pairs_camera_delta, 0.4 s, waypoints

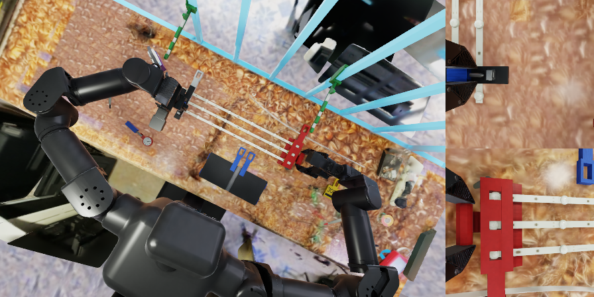R 354 48 983, -32 -17 93, 45 -89 -1, 56. L -182 -184 947, 0 -2 100, -89 -45 -1, 18. Camera 996, 0 2 -100

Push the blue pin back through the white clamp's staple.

R: position x=+0 y=+0 z=+0 rotation rx=+0.0 ry=+0.1 rz=+0.1 grip=-42 | L: position x=+0 y=+1 z=+3 rotation rx=+0.0 ry=+0.0 rz=+0.1 grip=-18
